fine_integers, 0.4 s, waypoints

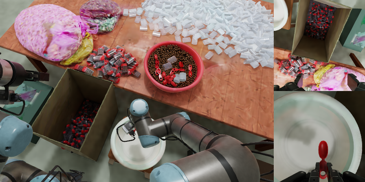R 329 -30 -22, -1 0 -100, 72 69 -1, 17. L 377 357 407, 45 -1 -89, 0 100 -1, 87. Camera 51 -22 1014, 44 1 -90, 6 -100 2
32927,-2991,-2226,-12285,-28833,121,1696,37707,35724,40671,3,26766,-73,8750

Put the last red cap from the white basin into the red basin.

41500,-5822,5376,-10692,-29530,93,25,37710,35726,40674,3,26766,-72,8759
